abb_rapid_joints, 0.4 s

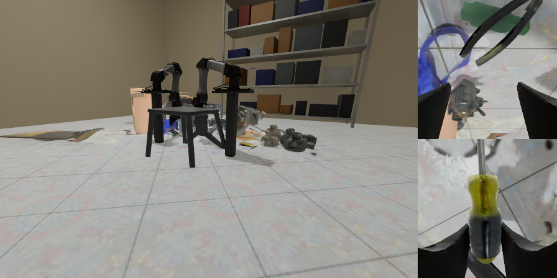R joints 63 164 80 17 17 53, 218 74 115, 44 22 -87, 16 -97 -16, 36. L joints 13 158 54 13 0 63, 234 397 115, -1 1 -100, -77 -64 0, 83. Camera -979 -711 366, 84 49 -24, 50 -86 1
T_ROB_R: MoveAbsJ [63.5,163.9,80.5,17.2,17.0,53.0], vmax, fine, tool0;
T_ROB_R: g_MoveTo 35.8;
T_ROB_L: MoveAbsJ [12.8,157.5,54.0,13.3,-0.4,63.1], vmax, fine, tool0;
T_ROB_L: g_MoveTo 82.7;

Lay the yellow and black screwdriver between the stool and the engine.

T_ROB_R: MoveAbsJ [68.8,183.4,119.6,-2.9,24.7,67.7], vmax, fine, tool0;
T_ROB_R: g_MoveTo 18.0;
T_ROB_L: g_MoveTo 81.9;
